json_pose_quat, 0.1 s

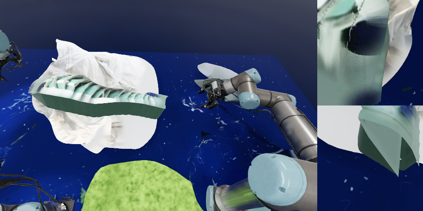R 550 -310 269, 14 59 -80, 98 3 19, 87. L 568 630 445, 10 2 -99, -90 42 -8, 87. Camera 3 1 996, 57 -7 -82, -4 -100 6
{"right": {"position": [0.550, -0.310, 0.269], "rotation": [0.155, -0.640, -0.699, -0.278], "gripper": 0.087}, "left": {"position": [0.568, 0.630, 0.445], "rotation": [0.049, -0.539, 0.841, -0.017], "gripper": 0.087}}

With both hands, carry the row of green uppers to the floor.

{"right": {"position": [0.589, -0.256, 0.214], "rotation": [0.245, -0.730, -0.554, -0.316]}, "left": {"position": [0.615, 0.656, 0.449], "rotation": [-0.005, -0.650, 0.760, -0.016]}}
